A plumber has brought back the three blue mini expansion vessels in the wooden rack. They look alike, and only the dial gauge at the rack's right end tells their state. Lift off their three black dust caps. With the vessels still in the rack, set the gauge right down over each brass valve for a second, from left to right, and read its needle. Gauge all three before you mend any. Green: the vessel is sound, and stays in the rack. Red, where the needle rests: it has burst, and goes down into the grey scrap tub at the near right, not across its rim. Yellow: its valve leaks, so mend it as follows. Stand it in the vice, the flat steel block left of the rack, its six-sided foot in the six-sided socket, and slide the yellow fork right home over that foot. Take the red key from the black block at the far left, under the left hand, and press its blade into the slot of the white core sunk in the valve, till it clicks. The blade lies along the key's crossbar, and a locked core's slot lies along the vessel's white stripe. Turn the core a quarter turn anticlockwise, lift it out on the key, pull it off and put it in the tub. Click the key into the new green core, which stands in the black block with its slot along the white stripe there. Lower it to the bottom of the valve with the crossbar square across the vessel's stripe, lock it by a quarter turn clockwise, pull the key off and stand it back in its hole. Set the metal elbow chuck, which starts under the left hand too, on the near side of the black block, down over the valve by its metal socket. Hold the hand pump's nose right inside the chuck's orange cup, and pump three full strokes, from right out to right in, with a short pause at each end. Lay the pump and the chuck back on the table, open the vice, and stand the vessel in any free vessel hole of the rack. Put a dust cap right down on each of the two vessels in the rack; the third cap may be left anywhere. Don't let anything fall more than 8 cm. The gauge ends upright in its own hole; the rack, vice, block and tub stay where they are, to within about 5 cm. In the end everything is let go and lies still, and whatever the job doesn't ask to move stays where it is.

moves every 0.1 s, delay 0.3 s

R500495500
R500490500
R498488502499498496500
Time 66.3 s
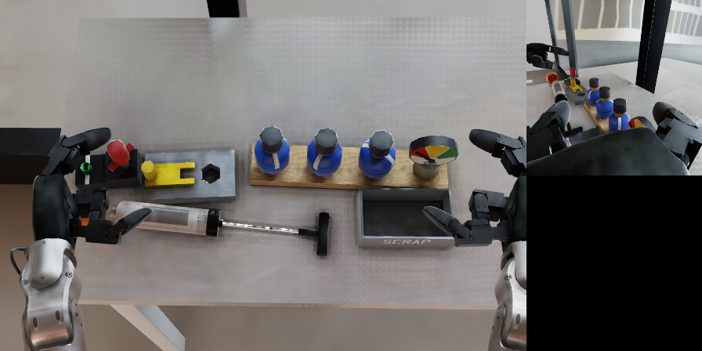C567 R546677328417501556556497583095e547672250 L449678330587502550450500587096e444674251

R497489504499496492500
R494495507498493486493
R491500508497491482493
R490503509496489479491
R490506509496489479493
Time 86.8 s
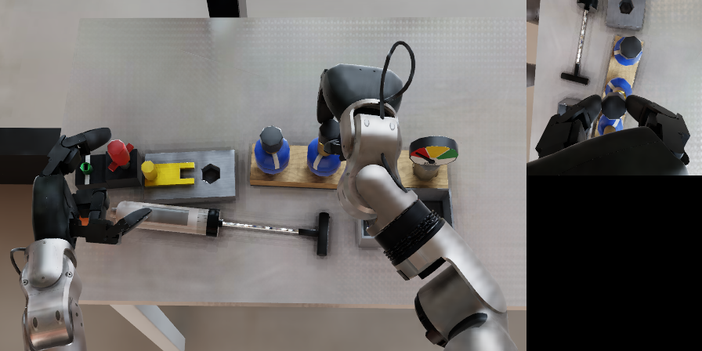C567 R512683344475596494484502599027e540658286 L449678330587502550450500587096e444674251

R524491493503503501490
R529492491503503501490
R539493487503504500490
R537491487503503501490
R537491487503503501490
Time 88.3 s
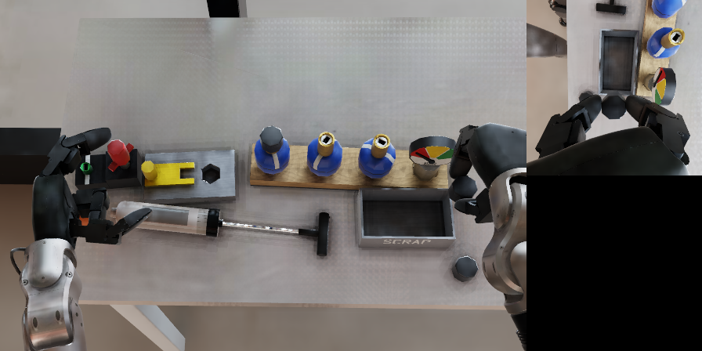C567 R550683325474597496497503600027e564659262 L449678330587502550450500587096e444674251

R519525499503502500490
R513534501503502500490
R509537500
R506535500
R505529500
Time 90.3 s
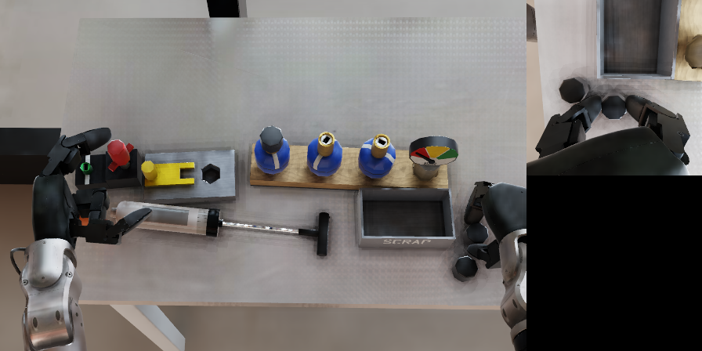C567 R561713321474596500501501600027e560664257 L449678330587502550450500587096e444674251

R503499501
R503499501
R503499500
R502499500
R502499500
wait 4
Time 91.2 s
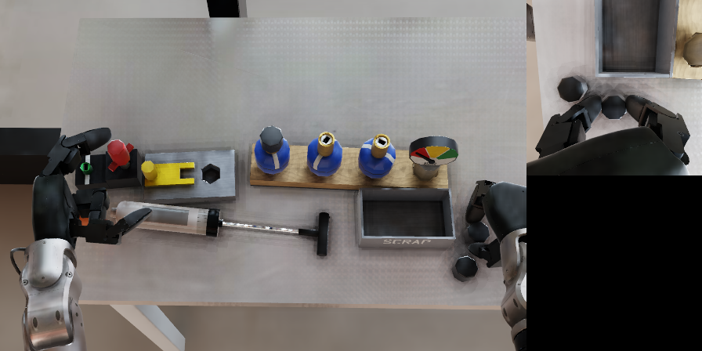C567 R561713321474597500501500600027e560664257 L449678330587502550450500587096e444674251

hold
R500500500500500500521
R500500501500500500521
R500500501500500500515
R500500500500500500511
R500500500500500500508
R500500501500500500506
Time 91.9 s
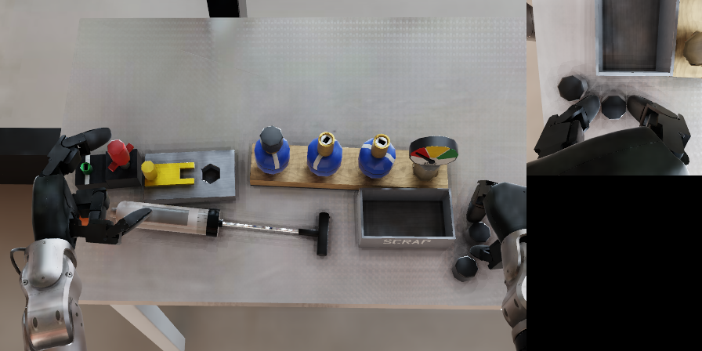C567 R561713321474597500501500600033e560664257 L449678330587502550450500587096e444674251

R500500500500500500505
R500500500500500500505
R499500500500500500505
R499490500500500500505
R500480500500500500505
R499461500
R499448501
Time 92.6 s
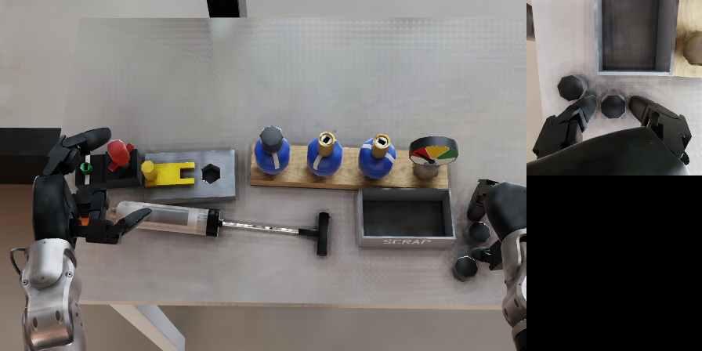C567 R561712321474597500501500600038e561664257 L449678330587502550450500587096e444674251

R497438502
R496435502
R482442506501497501505
R468452511500494501505
R459472514500492500506
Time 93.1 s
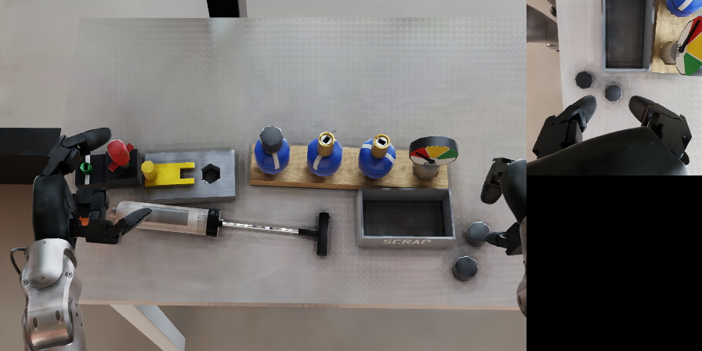C567 R562694321475597500501500600039e565660256 L449678330587502550450500587096e444674251

R460490511499492499505
R461501510498492499505
R475502506498494499505
R475503508499494499506
R471503510499494499505
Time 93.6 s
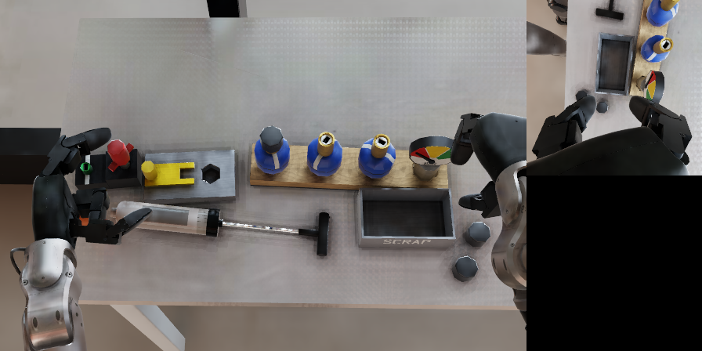C567 R547678327473596498491499600040e565657264 L449678330587502550450500587096e444674251

R462501514500492499505
R475502508499495499505
R475504508499495499506
R470502510499494499505
R461500514500492499505
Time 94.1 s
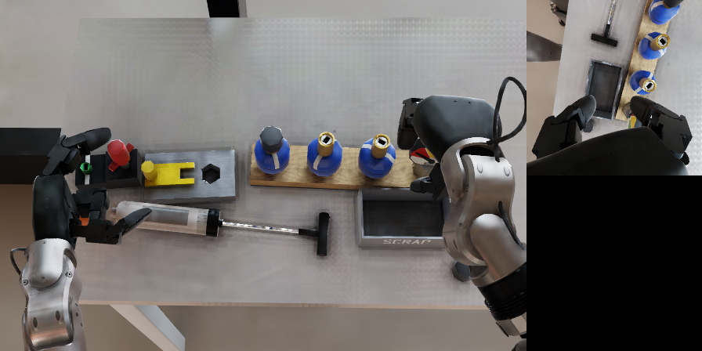C567 R534678332474596495480499598041e559658273 L449678330587502550450500587096e444674251

R475502508499495499505
R475503508499494499506
R470501511500493499506
R460500515501491499505
R474501510500494499505
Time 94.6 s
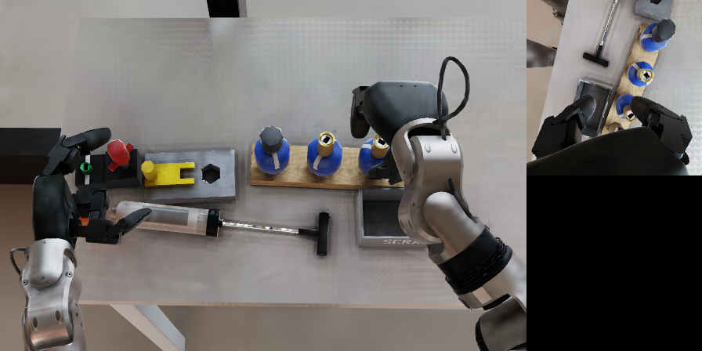C567 R522679336475596492472501596042e552658280 L449678330587502550450500587096e444674251

R475501510500495499505
R469500511500493499505
R460499513501491500505
R474501508500494499505
R478502507500495499505
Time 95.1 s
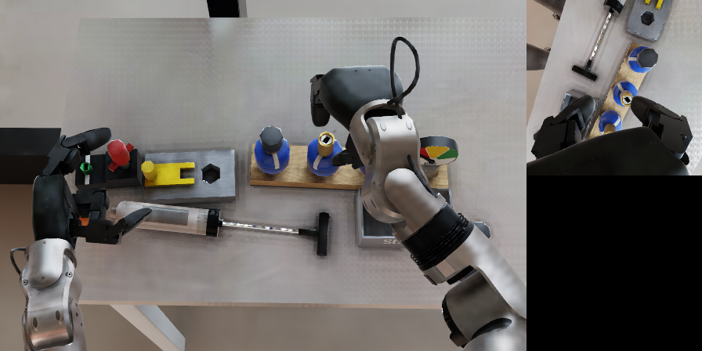C567 R509679341476596489463501593043e544657286 L449678330587502550450500587096e444674251

R478500507500495499505
R476499507501494500505
R482503505501495500505
R486506504501496500505
R487506503501497500505
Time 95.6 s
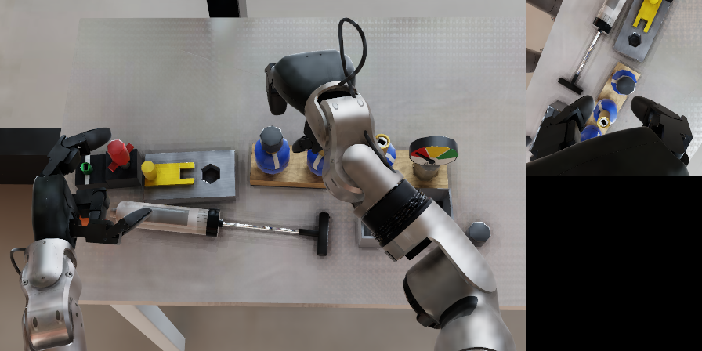C567 R498679345477596487455502589044e536654291 L449678330587502550450500587096e444674251

R490502502
R493502501
R494503500
R493504500
R494506499
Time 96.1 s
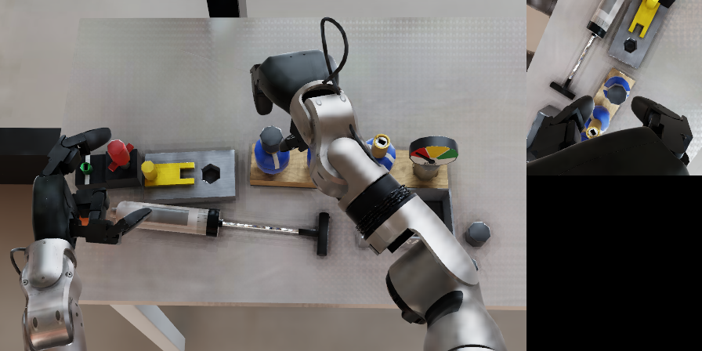C567 R495682347477596486453502588045e532653292 L449678330587502550450500587096e444674251

R494506499
R494503499
R494500498
R495499498
R494498498
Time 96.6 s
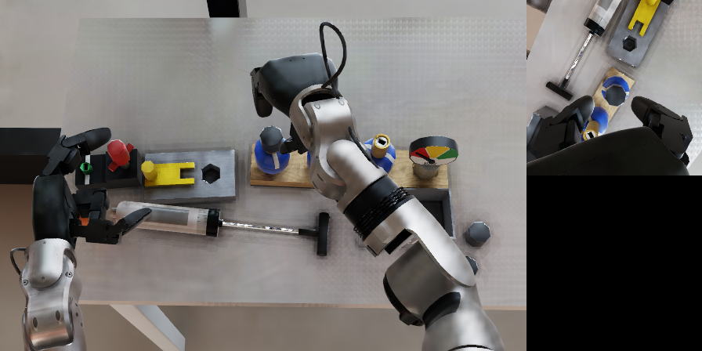C567 R495685347477596487453501588045e531653291 L449678330587502550450500587096e444674251

R495498499
R497498500
R498498501
R499498501
hold
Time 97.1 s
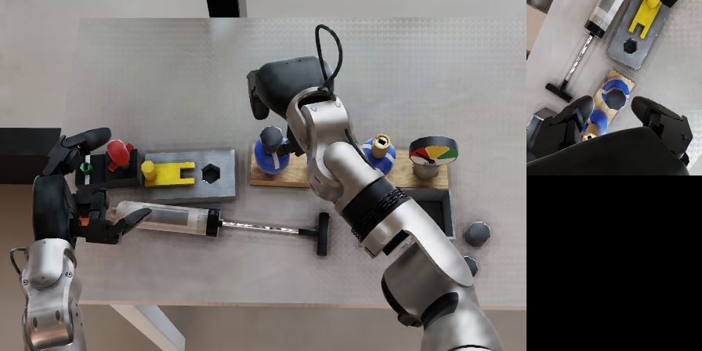C567 R494685347477596486452501588045e531654291 L449678330587502550450500587096e444674251

hold
hold
R500506500
R500511500
R500514500
R501511499
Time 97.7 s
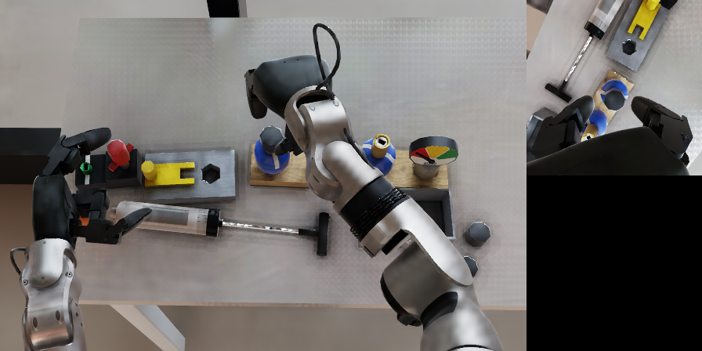C567 R493685347477597487452501588045e530653291 L449678330587502550450500587096e444674251

R501510499
R501510499
R501512499
R501512499
R501512498
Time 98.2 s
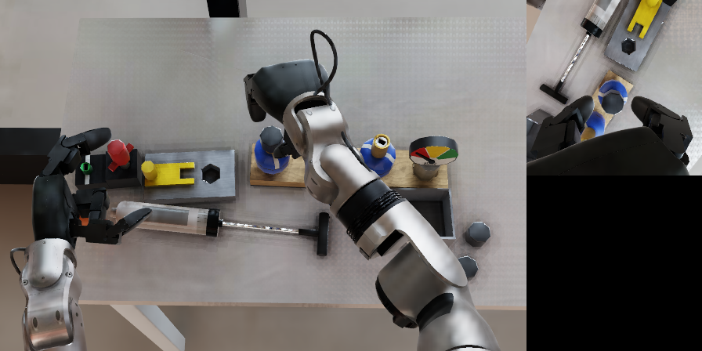C567 R493688347478597488452500587045e529654291 L449678330587502550450500587096e444674251

R501509498
R501506498
R501504498
R500503498498500500470
R500503498498500500470
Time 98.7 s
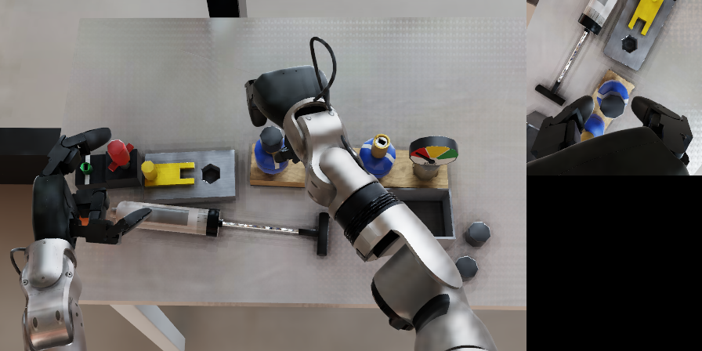C567 R493691347478597488452500588045e528654291 L449678330587502550450500587096e444674251

R500502498499500500477
R500500499500500500490
R500500500500500500492
R501500500500500500492
R501500500500500500492
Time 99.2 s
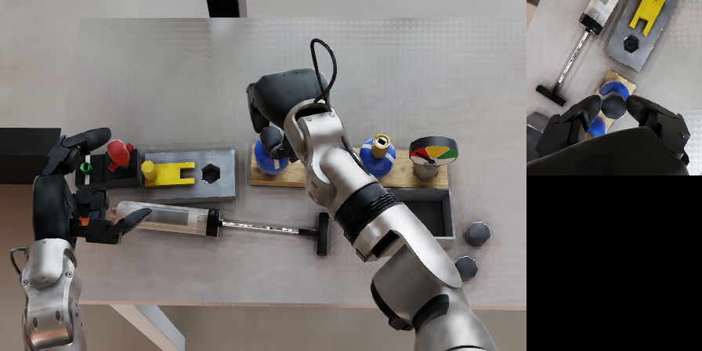C567 R493692347478597487452501588028e528654291 L449678330587502550450500587096e444674251

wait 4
R500493500
R500487500
R500482501
R500480501
R500478502
R500477502
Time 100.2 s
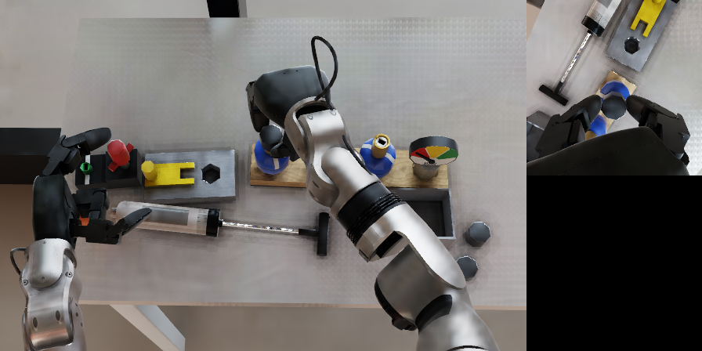C567 R493690346478596486451501587028e529654291 L449678330587502550450500587096e444674251

R502477502501501500490
R504477502501503500490
R510482502501506500490
R515487501501509500490
R527492500502514500490
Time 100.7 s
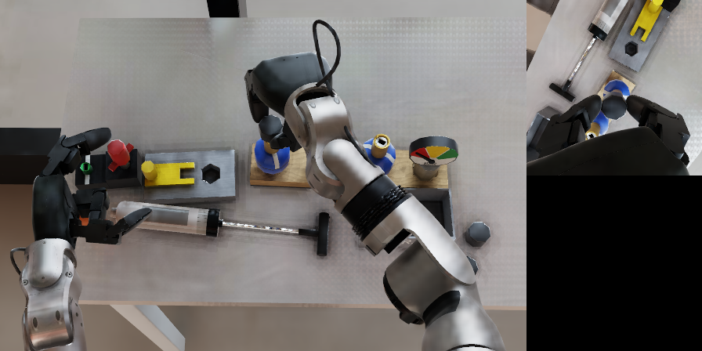C567 R493682346478596485451502587028e532653292 L449678330587502550450500587096e444674251

R536496498501519500490
R527496500502515500490
R527494500502516501490
R533496499502518500490
R530496499501516500490
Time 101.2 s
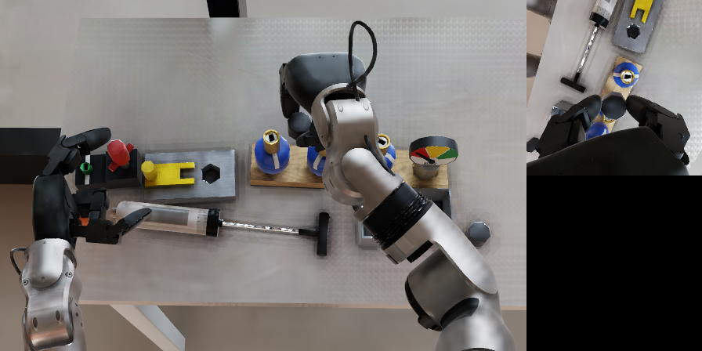C567 R503679345477597489467503594028e537655290 L449678330587502550450500587096e444674251

R531495500502517500490
R535496499502519500490
R532497500502517500490
R532496499502517500490
R536497499501519500490
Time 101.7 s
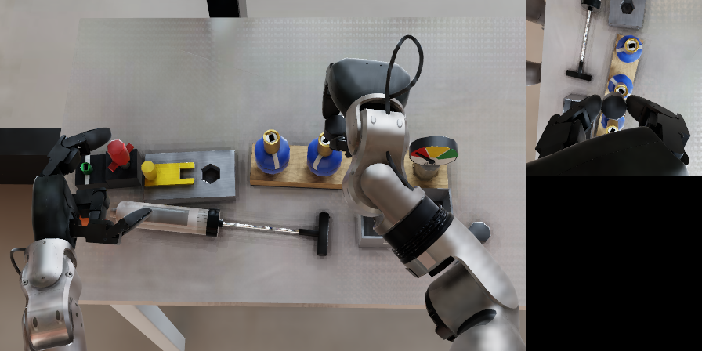C567 R515679343475597495488503599028e542656287 L449678330587502550450500587096e444674251

R531497499501517500490
R532497499502518500490
R537498498502520500490
R533498499502517500490
R533497499501517500490
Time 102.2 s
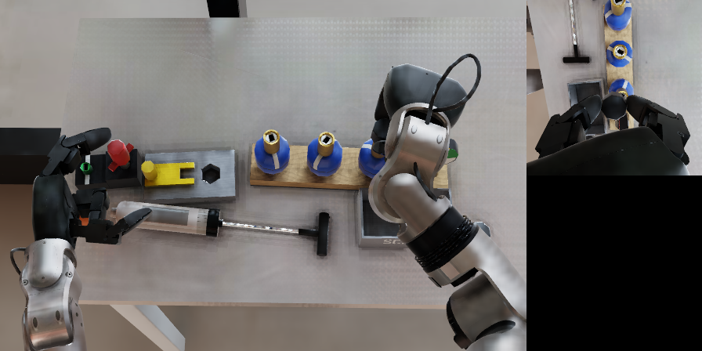C567 R528678342475597501512502599028e547657285 L449678330587502550450500587096e444674251

R537497498501519500490
R534498498501517499490
R535500497501518499490
R539500497501520499490
R535500497501518499490
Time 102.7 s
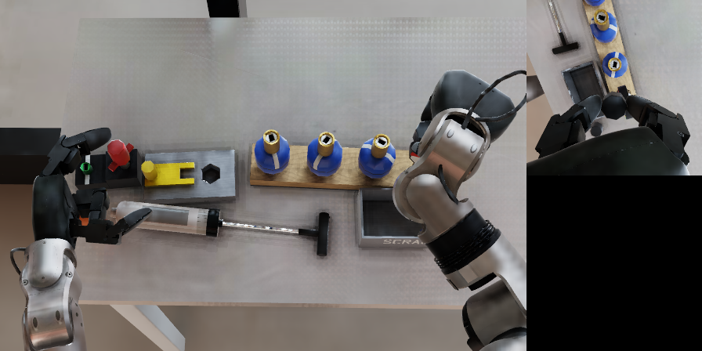C567 R541678340475597508536502593028e550657283 L449678330587502550450500587096e444674251

R534507497501517499490
R536514497500518499490
R534515497500517499490
R522524498500512499490
R514534498500507499490
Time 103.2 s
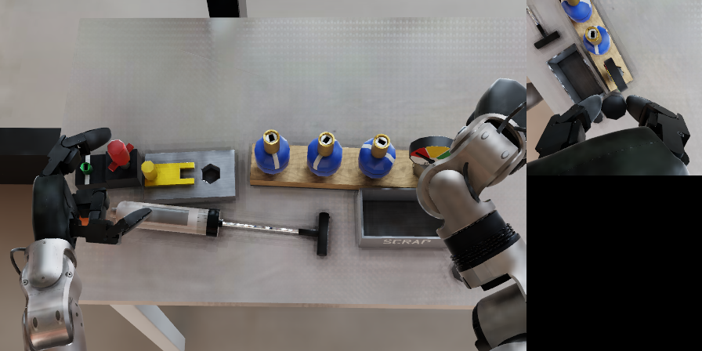C567 R554679339478597514556501583028e552657282 L449678330587502550450500587096e444674251

R510541499500505499490
R511528499500504499490
R508529499
R506531499
R503534499
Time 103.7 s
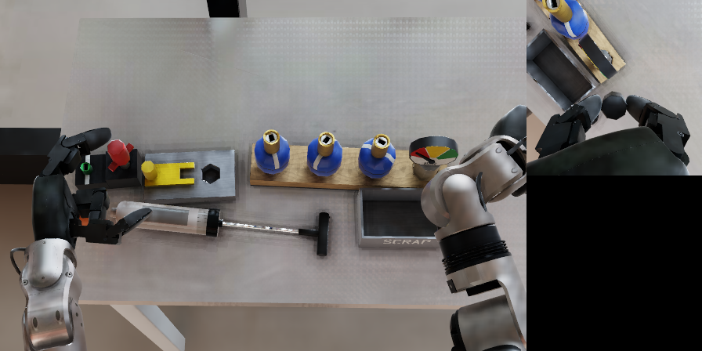C567 R560692338479596516567502574028e547662280 L449678330587502550450500587096e444674251

R505525499
R504521499
R502517500
R501515500
R501512500
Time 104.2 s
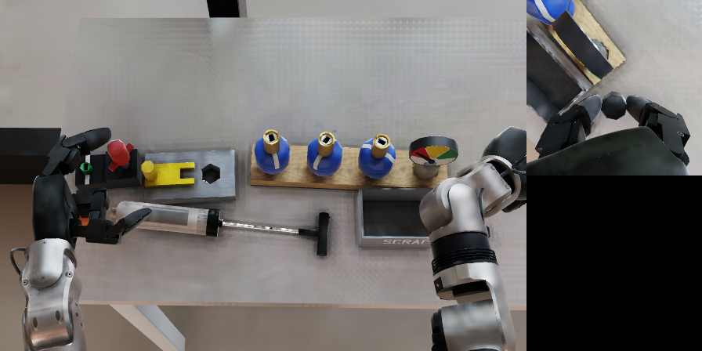C567 R561704337479597516568502573028e543664279 L449678330587502550450500587096e444674251

R501510500
R501509500
R500509500
R500509500
R500508500
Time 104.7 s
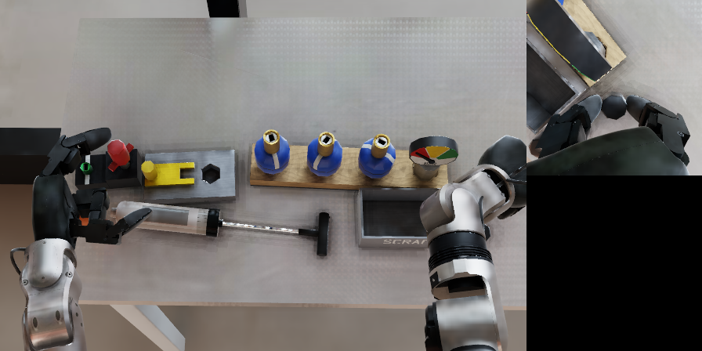C567 R562710337480597516568502573028e541664280 L449678330587502550450500587096e444674251

R500505500
R500502500
hold
hold
hold
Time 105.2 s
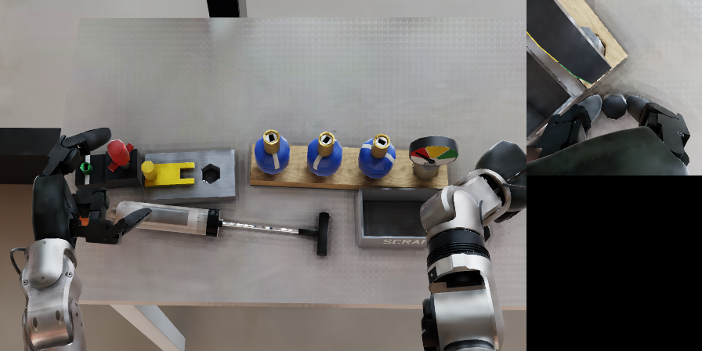C567 R562713337480597516568502573028e540663282 L449678330587502550450500587096e444674251

R500500500500499499520
R500500500500499499520
R501500500501499499514
R501500500500500499510
R500500500500500500508
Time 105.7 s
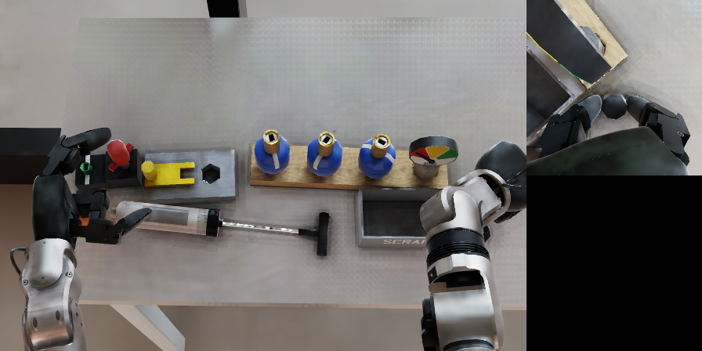C567 R562713337480597516568502573030e540663282 L449678330587502550450500587096e444674251

R500501499500500500506
R500501499500500500506
R500500500500500500505
R500500500500500500505
R500491500500500500505
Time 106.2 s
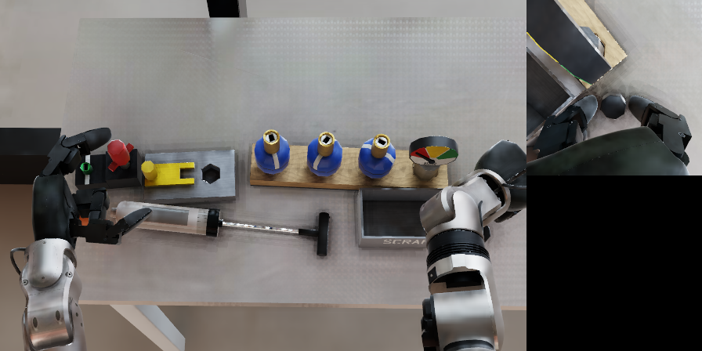C567 R562713337480597517568501573038e540663281 L449678330587502550450500587096e444674251

R500481500
R501464501
R503452501
R499451502501497500500
R496456501501494502500
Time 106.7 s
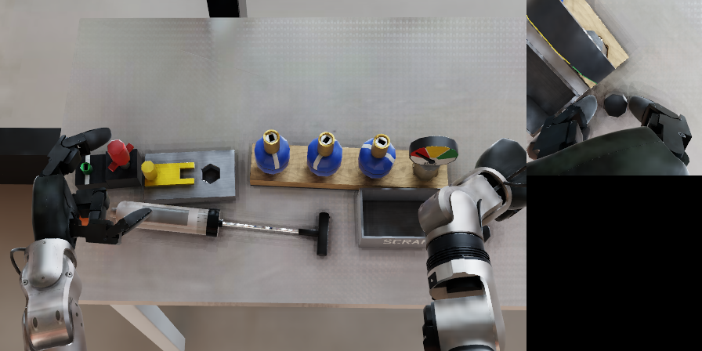C567 R561709337480597516568502573039e542664280 L449678330587502550450500587096e444674251

R492467502502488504500
R490475503502483506500
R487485505502479507500
R487490506503478508500
R487495506503478509496
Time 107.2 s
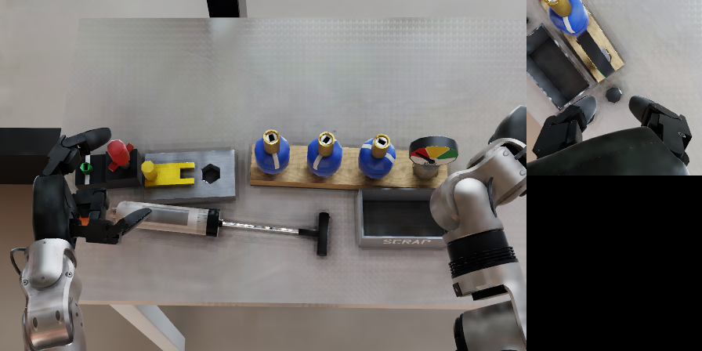C567 R560691338477596516560501580039e549662278 L449678330587502550450500587096e444674251

R488496507504479509500
R489497507504479509500
R491498506503480508500
R496498504502487506500
R496499504502490505500
